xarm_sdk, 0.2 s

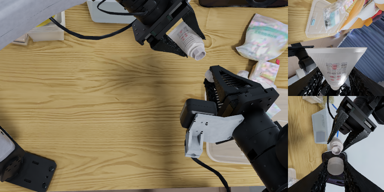R 222 -99 274, 73 60 -33, 39 3 92, 26. L 284 -48 249, -5 -83 -56, 64 -45 62, 42. Camera -2 -1 707, 34 0 -94, 30 -95 11
right.set_servo_cartesian([222.2, -98.8, 273.9, 109.7, -12.4, 125.2])
right.set_gripper_position(237)
left.set_servo_cartesian([283.8, -48.2, 249.3, 132.0, 34.0, 23.1])
left.set_gripper_position(380)

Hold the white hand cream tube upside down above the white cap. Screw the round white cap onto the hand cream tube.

right.set_servo_cartesian([235.2, -90.6, 268.3, 108.5, -12.9, 125.5])
right.set_gripper_position(197)
left.set_gripper_position(0)
